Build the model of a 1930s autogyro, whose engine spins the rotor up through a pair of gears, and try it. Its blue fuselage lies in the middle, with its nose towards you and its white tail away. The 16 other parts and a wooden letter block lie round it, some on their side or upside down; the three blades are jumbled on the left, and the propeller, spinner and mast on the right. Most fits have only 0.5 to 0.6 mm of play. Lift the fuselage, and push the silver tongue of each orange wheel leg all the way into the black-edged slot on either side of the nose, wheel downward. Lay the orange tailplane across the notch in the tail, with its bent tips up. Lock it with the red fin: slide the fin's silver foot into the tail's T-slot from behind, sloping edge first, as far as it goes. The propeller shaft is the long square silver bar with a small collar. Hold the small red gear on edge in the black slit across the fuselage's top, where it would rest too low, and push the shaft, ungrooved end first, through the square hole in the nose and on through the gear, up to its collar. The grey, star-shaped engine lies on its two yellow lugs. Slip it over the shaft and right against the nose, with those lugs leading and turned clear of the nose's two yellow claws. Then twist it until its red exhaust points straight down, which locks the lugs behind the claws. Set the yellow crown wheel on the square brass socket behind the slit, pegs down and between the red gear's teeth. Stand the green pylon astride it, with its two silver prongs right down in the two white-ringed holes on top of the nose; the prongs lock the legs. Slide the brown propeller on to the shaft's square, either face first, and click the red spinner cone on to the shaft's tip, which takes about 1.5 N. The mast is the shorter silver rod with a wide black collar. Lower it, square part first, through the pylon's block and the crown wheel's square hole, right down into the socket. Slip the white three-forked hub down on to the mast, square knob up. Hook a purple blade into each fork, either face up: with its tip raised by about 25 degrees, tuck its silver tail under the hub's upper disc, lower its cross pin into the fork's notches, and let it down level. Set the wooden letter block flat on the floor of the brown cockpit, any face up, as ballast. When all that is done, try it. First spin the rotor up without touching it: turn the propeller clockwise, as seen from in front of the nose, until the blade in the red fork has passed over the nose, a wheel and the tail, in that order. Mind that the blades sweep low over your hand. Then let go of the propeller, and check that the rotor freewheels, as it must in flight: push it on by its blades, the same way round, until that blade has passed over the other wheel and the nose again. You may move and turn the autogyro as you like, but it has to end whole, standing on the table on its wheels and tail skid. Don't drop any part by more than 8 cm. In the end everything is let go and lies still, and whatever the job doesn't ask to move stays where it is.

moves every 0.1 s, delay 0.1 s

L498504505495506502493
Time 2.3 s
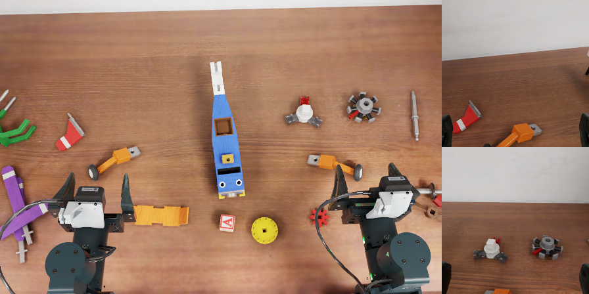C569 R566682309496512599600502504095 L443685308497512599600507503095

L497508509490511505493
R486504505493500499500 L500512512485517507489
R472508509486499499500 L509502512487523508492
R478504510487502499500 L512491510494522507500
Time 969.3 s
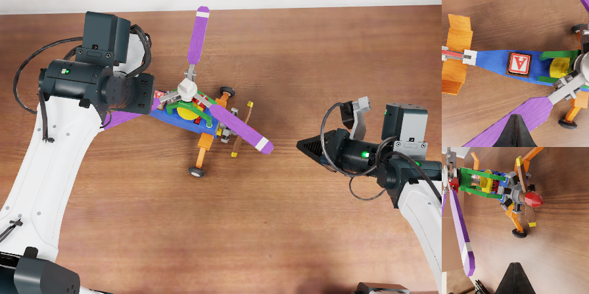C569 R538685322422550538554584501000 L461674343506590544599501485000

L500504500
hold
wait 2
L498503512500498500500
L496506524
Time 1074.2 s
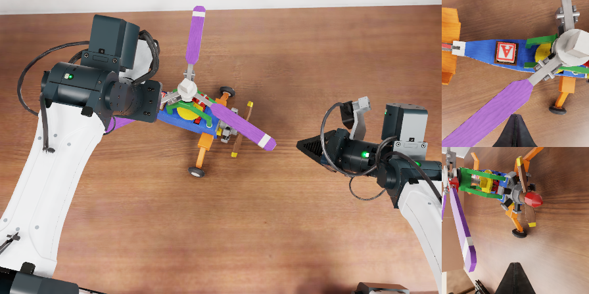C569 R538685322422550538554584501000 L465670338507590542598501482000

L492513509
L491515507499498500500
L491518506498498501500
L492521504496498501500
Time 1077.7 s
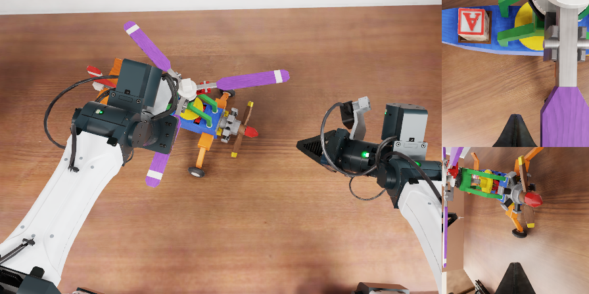C569 R538685322422550538554584501000 L470688328509593536596501474000

L508445502507503498500
L507454505508502498500
L506469503507502498500
L505480500505502499500
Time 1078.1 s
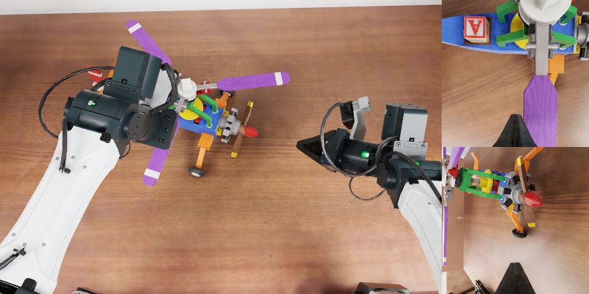C569 R538685322422550538554584501000 L471679329510592538596501473000

L504481500504502499500
L504481500504502499500
L505481501505502498500
L504485501505502499500
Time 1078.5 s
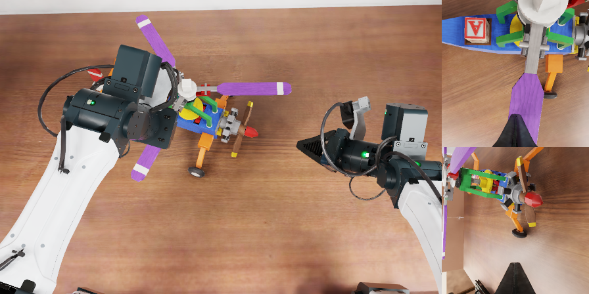C569 R538685322422550538554584501000 L471678329510592538596501473000

L503489499503501499500
L502493500
L500498500
hold
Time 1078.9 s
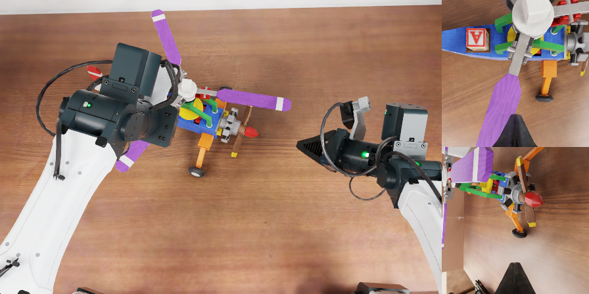C569 R538685322422550538554584501000 L472674329512590541596501472000

hold
hold
hold
hold
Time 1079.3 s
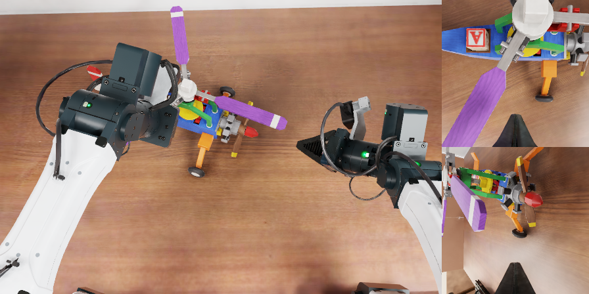C569 R538685322422550538554584501000 L472674329512590541596501472000

hold
hold
hold
hold
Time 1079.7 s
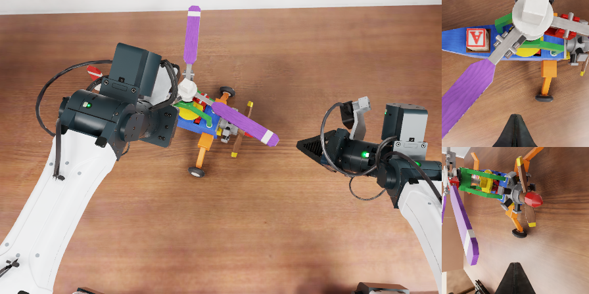C569 R538685322422550538554584501000 L472674329512590542596501472000

hold
hold
hold
hold
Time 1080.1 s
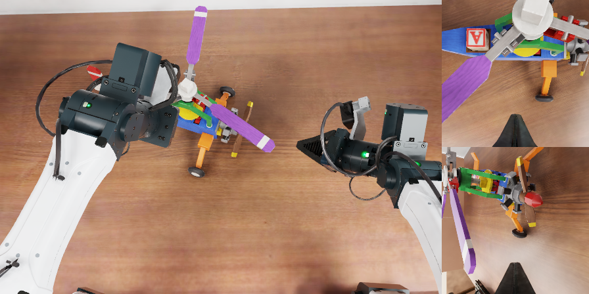C569 R538685322422550538554584501000 L472674329512590542596501472000

hold
L488490504496496501500
L477480508493493502500
L473483518494490501500
L475497520494491501500
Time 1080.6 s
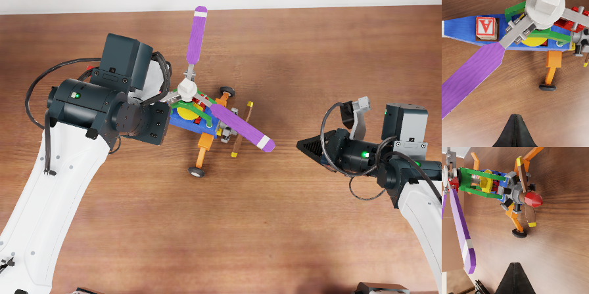C569 R538685322422550538554584501000 L468670328508593537597501476000

L479510515492492502500
L486509512494495501500
L489509511497496500500
L491509509497496500500
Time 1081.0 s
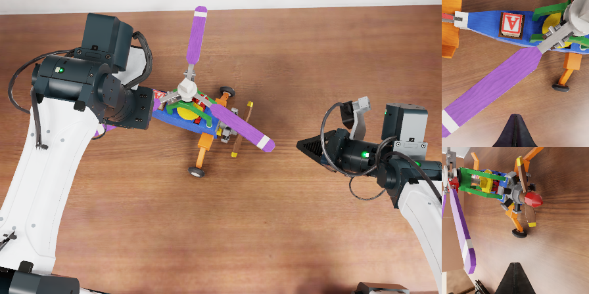C569 R538685322422550538554584501000 L461670331504595531599501484000

L492511509497497500500
L494513509497497501500
L494513508497497501500
L494513508497497500500
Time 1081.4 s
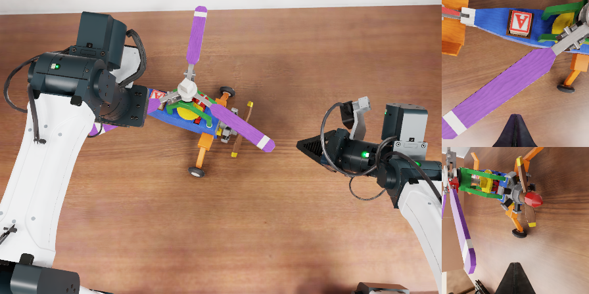C569 R538685322422550538554584501000 L459672332503596529599501486000

L493514508496497500500
L494514507497497500500
L497511507498498500500
L498509506
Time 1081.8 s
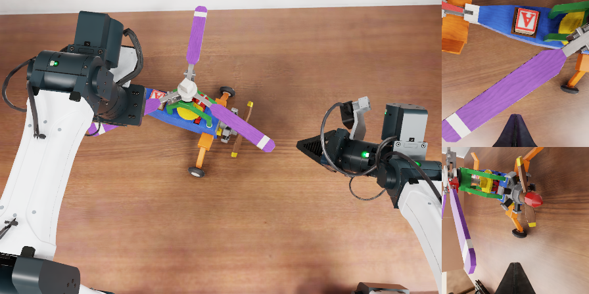C569 R538685322422550538554584501000 L457673332502596528599501488000

L498510505
L498510505
L498510505
L498510503497499501500
L499508501
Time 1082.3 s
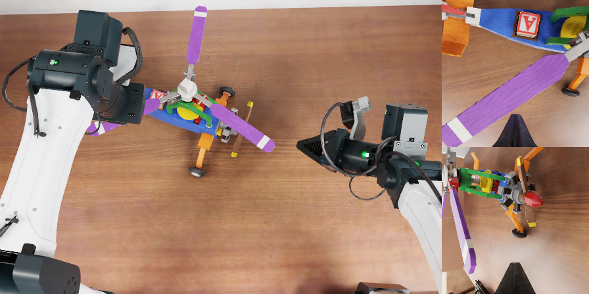C569 R538685322422550538554584501000 L457674334502596528599501488000

L500504500
hold
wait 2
L495489513500498500500
L490477527500496500500
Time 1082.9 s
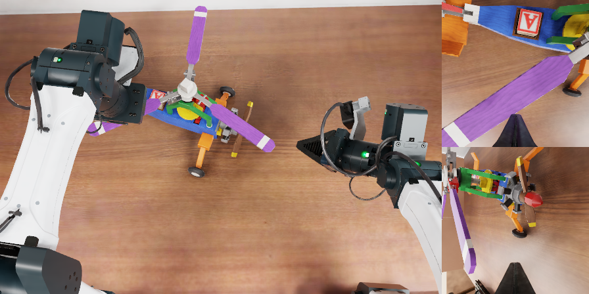C569 R538685322422550538554584501000 L457675334502597526599501488000

L489489534502495499500
L490508532504496499500
L495513519502498499500
L497519508
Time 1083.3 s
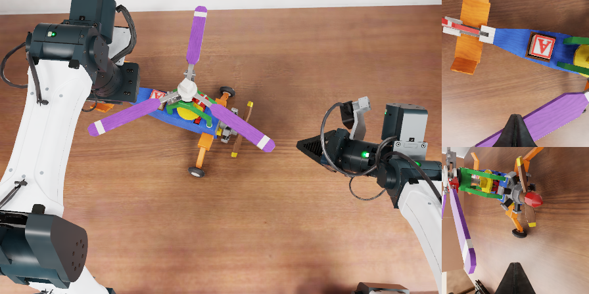C569 R538685322422550538554584501000 L453676344501596527600501493000

L499523502
L500525496
L501522491
L505510481501501500500
